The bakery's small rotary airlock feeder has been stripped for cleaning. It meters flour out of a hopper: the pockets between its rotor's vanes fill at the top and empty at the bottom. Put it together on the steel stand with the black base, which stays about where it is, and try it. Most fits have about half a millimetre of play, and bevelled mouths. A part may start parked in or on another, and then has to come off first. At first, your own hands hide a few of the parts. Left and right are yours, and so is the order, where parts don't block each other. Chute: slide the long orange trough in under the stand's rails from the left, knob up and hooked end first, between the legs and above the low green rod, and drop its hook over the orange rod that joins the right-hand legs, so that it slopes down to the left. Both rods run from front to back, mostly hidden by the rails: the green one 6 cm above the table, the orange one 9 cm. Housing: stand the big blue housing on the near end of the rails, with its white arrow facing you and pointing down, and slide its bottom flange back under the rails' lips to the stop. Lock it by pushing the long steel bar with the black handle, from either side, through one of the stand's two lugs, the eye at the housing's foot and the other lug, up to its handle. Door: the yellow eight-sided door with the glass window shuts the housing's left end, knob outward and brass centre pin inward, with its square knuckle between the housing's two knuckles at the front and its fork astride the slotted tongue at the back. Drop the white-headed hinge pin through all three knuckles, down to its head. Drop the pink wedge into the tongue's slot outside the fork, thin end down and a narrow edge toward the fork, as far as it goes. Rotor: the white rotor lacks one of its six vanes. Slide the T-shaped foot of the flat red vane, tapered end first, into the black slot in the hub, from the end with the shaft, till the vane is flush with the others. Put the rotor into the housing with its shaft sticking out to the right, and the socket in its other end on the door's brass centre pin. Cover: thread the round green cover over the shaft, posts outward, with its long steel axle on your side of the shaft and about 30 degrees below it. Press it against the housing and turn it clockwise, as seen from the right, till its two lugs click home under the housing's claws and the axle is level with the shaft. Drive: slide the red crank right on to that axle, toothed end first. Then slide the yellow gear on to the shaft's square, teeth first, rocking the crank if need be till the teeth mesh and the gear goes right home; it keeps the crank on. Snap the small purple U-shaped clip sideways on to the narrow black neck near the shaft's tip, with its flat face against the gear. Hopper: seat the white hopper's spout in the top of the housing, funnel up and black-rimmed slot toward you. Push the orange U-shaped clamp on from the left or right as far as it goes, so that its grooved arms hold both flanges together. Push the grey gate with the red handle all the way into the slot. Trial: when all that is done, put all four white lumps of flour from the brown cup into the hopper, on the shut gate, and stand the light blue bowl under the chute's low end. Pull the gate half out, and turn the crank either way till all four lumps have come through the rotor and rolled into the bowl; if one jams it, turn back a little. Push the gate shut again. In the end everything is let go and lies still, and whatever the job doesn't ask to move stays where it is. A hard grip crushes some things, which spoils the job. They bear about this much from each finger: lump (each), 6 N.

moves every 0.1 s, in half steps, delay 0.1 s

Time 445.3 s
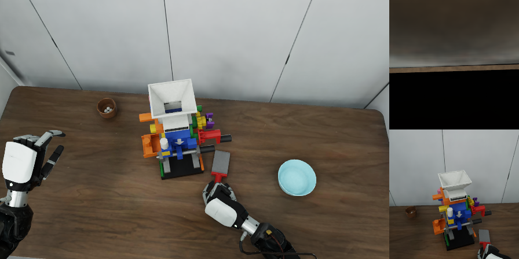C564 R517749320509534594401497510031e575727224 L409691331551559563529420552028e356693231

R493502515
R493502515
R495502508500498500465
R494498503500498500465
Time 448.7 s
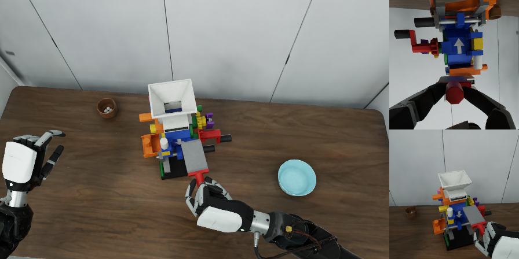C564 R498687304470518594405492471018e596699249 L409691331551559563529420552028e356693231

R431438488500494498490e471438613
R463468493501500492490
R492488499501504494490
R506502505500508496490
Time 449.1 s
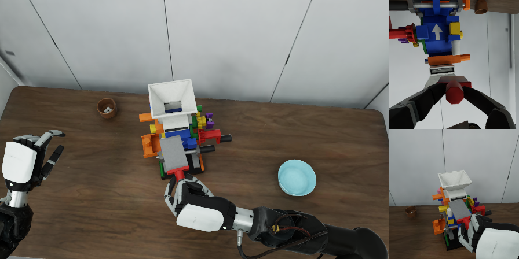C564 R489679303468520593405492469018e592692265 L409691331551559563529420552028e356693231

R508508505500508496490e511470507
R508508505500506496490e513466509
R510506505500506496490
R511504507500508496490
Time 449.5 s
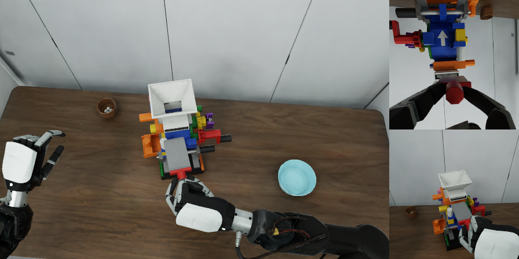C564 R490681303473524593404495474018e593689266 L409691331551559563529420552028e356693231

R506500505500506498490
R502498502e504484506
Re504486504
hold
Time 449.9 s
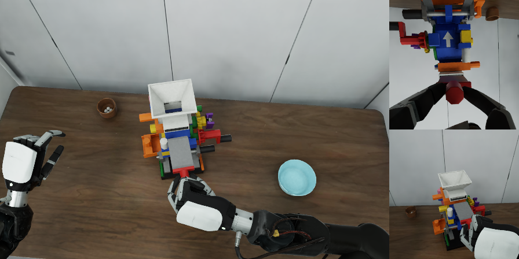C564 R491682304477525594403496477018e594687266 L409691331551559563529420552028e356693231

R500496502
R500496502
R500496502
R500496502
hold
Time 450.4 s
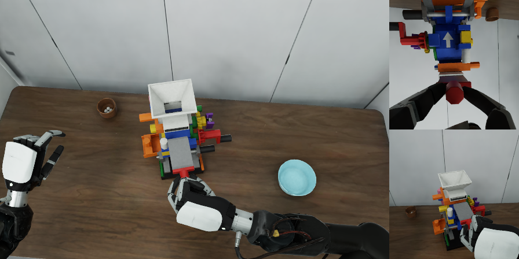C564 R491682304477525594403496477018e594686267 L409691331551559563529420552028e356693231

hold
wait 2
R498496504502504500490
R495492510504506498490
R491494509
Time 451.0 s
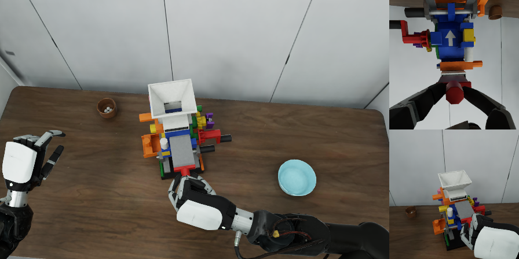C564 R492681306479524595402497480018e594686267 L409691331551559563529420552029e356693231

R490498505
R494502504e499488508
R496504502e501488506
R496502498
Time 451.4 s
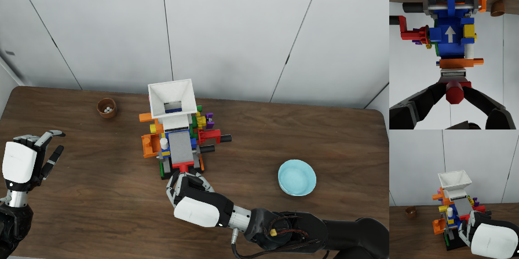C564 R491680307480523595402497480018e593685269 L409691331551559563529420552029e356693231

hold
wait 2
R498500500498500500490
R498498502496500500490
R497500506
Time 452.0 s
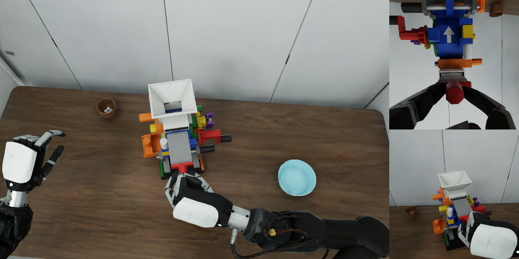C564 R490680306479523595402497479018e592684270 L409691331551559563529420552029e356693231

R497500510
R497502512
R497500512
R497500510e499488508
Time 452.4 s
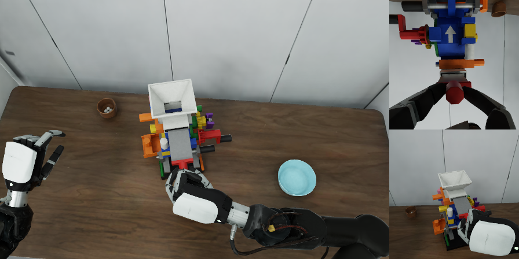C564 R491680309481523595402498481018e592684271 L409691331551559563529420552029e356693231

R495500510
R495500510
R497500512
R497500512
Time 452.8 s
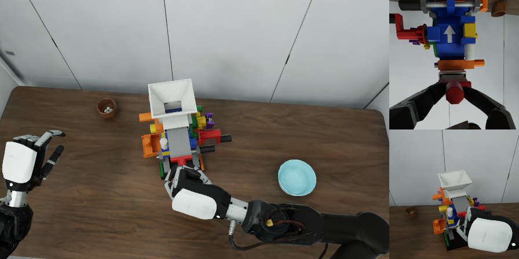C564 R490681311480524595402498480018e592682272 L409691331551559563529420552029e356693231

R495498514
R497498510
R499498506
hold
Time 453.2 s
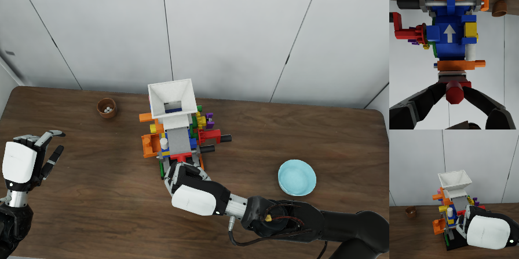C564 R490681313480524595402498480018e592682272 L409691331551559563529420552029e356693231

hold
R499498508
R499498514
R498498518
R498498520
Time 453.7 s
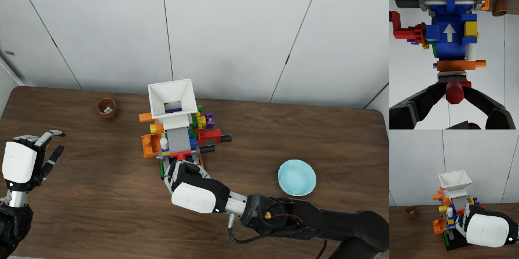C564 R489681314480524595402498480018e591682273 L409691331551559563529420552029e356693231

R498498520
R499498512
R499498512
R497498514
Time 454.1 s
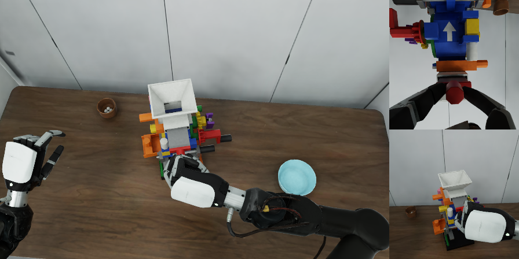C564 R489681317480524595402497480018e591681274 L409691331551559563529420552029e356693231

R498498518
R497498516
R499498508
hold
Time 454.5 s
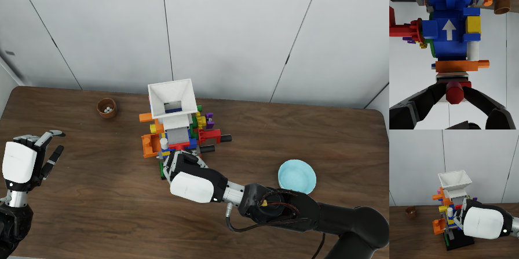C564 R488681320480524595402497480018e590681274 L409691331551559563529420552029e356693231

hold
hold
R497500514
R496500528
R495498535
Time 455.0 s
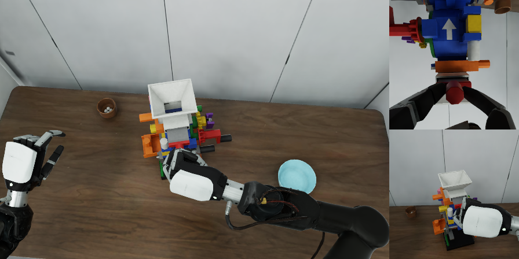C564 R488681321480524595402497480018e589681275 L409691331551559563529420552029e356693231

R497498530
R496498524
R498498518
R497500516
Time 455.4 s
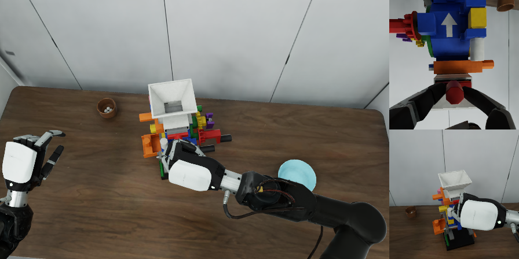C564 R487680326480524595402497480018e588680277 L409691331551559563529420552029e356693231

R499500514
R499500514
R497500514
R497500514
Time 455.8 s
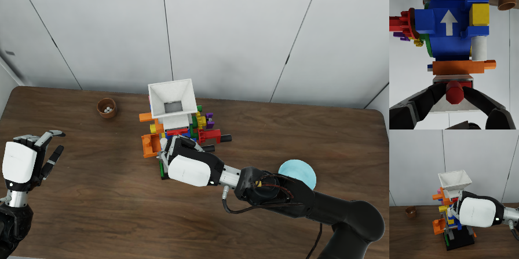C564 R487680329480524595402497480018e587680278 L409691331551559563529420552029e356693231

R499500508e499488506
R500500504e500490504
R502500504
R502500504
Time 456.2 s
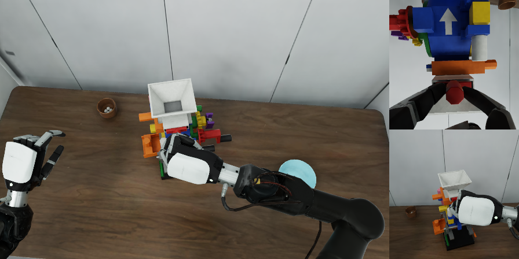C564 R486680330479524595402497479018e586679279 L409691331551559563529420552029e356693231

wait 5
R500500504500502500509
R501500506
R501500506
R501502506
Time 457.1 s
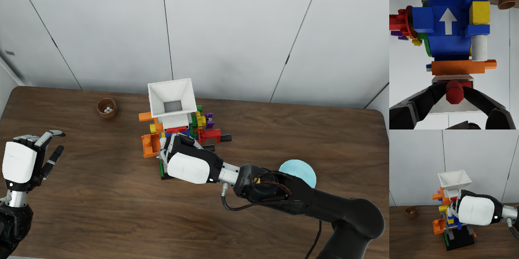C564 R486680330479524595402497479018e586679279 L409691331551559563529420552029e356693231

R501500506500500500531
R501502506500500500531
R498502502500500500514
R496504496
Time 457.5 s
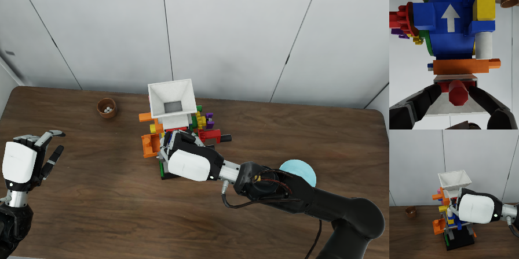C564 R487680332480524595402497480035e586679279 L409691331551559563529420552029e356693231

R498504496
R498502496
hold
R504500480
R507498463
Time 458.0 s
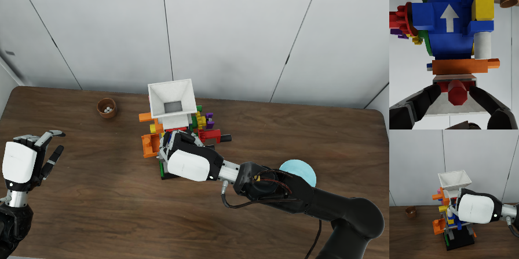C564 R487680331480524595402497480036e586679279 L409691331551559563529420552029e356693231

R509496459
R508498477
R509498483
R509498483
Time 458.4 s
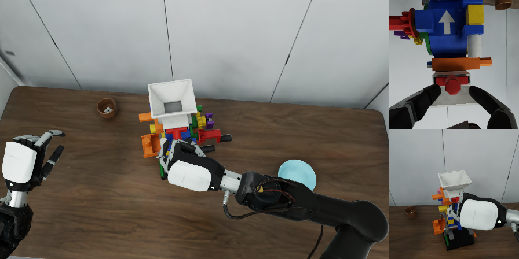C564 R487679325479524595402497479036e588679277 L409691331551559563529420552029e356693231

R509496483
R509496485
R509498485
R509498485
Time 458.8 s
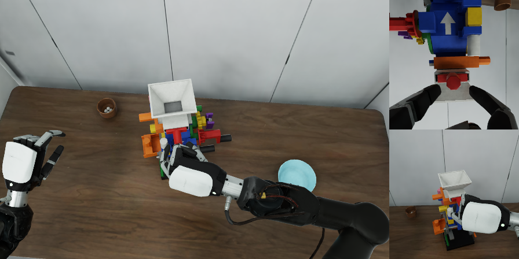C564 R488679322479523595402497479036e589679276 L409691331551559563529420552029e356693231

R509498485
R507498491
R506498496
R504500500
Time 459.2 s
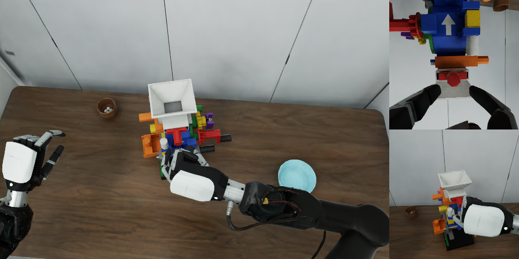C564 R488678320479523595402497479036e590679275 L409691331551559563529420552029e356693231

R504500502
R504500502
R504500502
R504500502
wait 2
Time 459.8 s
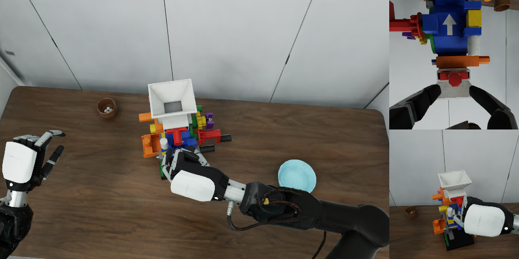C564 R489678320479523595402497479036e591678274 L409691331551559563529420552029e356693231

hold
R525492492495504506500 L525490490500508498490
R549484484489508513500 L550480478500514496490
R563482481489510515500 L566472472499516494500
R563480487491510517500 L570474476499518494500e521538506
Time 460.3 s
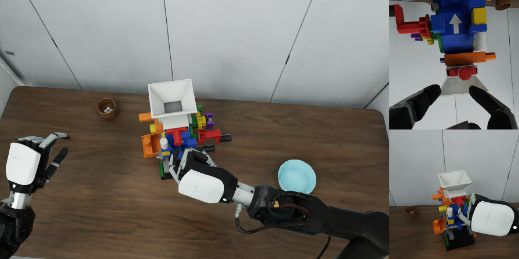C564 R495676318481527595402490483036e595677270 L415689329555558560530419551026e356694232

R561478491489510517500 L573476480502520496500e527548512
R564478497489510517500 L573472482503522494500
R544484498495506510500 L549474488504516496500
R542484500497508512500 L549480486504516500500e521528516
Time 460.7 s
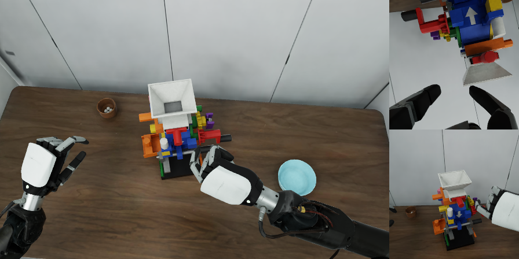C564 R507672317485531594403478491037e603675259 L427686325564557552533419547026e360700234

R550478500493510517500e522504452 L563488481502522502500e528536518
R560474499494512519500e525504442 L574482476504526500500
R542482498497508512500 L549482484506516499500
R540484499495508512500 L551488482504518502500
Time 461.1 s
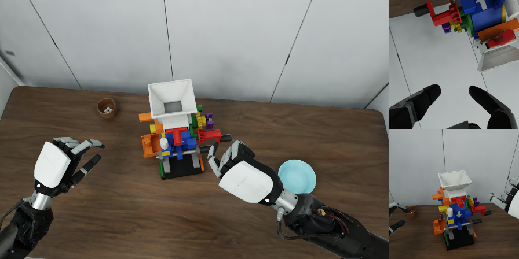C564 R516667317488533594405468499037e607674251 L438684321570557544540418542025e363705238

R550478500494508519500 L562496475502522504500e524526524
R560472503496512520500e516504446 L574494470502528504500e531530530
R543486504497508510500e507518465 L548492480504518500500
R542490502497508512500 L544494480504516504500
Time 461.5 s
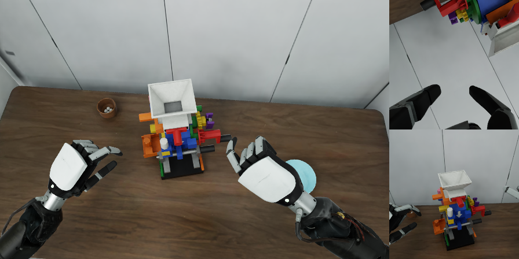C564 R525662318490534593410457506037e610673242 L449683317574558534547419535025e367709242

R550486502496510518500 L558504473503522508500
R563482505494514521500 L571504466505528508500
R565484505494514519500e506512453 L571510466505528508500e529518538
R565486505494512519500e502522454 L569514466503528508500e531518537
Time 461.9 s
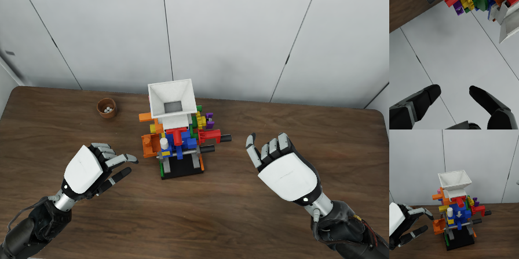C564 R535659318492537593416447514037e612673235 L460684312576561524555421527025e370710248

R564488503494512521500 L568516468501526508500
R562492503496512520500 L566522472501524510500
R562494501496512520500e499524460 L568526472501524512500
R564494503494512521500e495532462 L568528474501524512500
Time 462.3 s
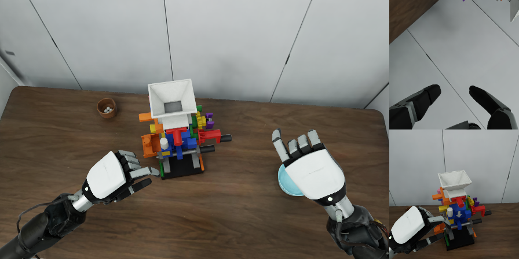C564 R547656318494539592426437522037e613675227 L473688305575565512563424517025e376713254

R542498500495508514500 L545516484501516508500
R542504500497508514500 L545522490501514508500
R548504498496508518500e492532473 L555532491499516510500
R560502499496512522500e487538469 L567540490497518510500
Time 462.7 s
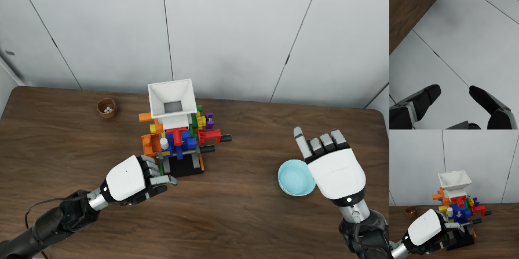C564 R556655318495541591435430528037e612679221 L483693302572570503569429509025e381715261

R542502498497508516500 L546524494499512508500
R544506496495508514500 L546524500499508508500
R550506494496508518500 L557532507497506510500
R560508495498510522500e484540473 L569540508495508510500
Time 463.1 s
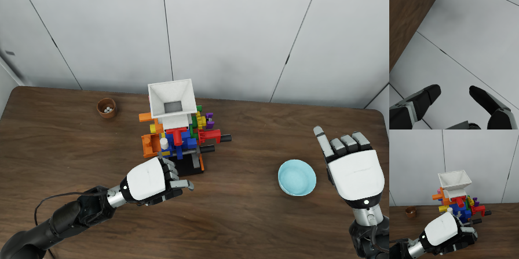C564 R566655318496543590445423534037e611683217 L492699302567574497574433505025e389717266

R542508496499508514500e483544485 L547526506497506506500
R544508494497508516500 L545524512499504506500
R551508490498508520500 L554532518497502510500
R561512489498510522500 L566538518495502512500
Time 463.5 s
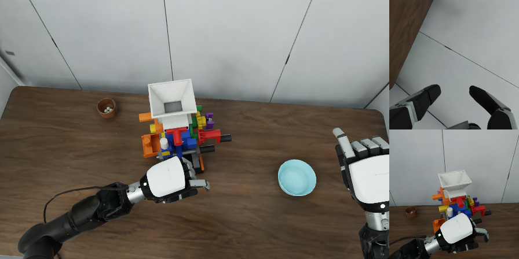C564 R575656317496544590457418538037e609688212 L502706304563577492578437505025e397719271

R542510492499508514500 L547524512499502506500
R541510490501508514500e483530483 L546522516499500506500
R549508486504510520500e478538480 L554530522499498510500
R563512485504512524500 L566534524497498510500
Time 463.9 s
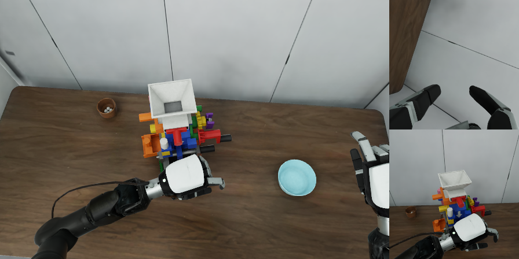C564 R583657315496544590468414540037e607692208 L512711307559580491581442506025e407720276

R543510488501508516500 L547522514497500506500
R520504494501504508500 L546522516499498508500
L554530522501496510500
L566536524499496512500
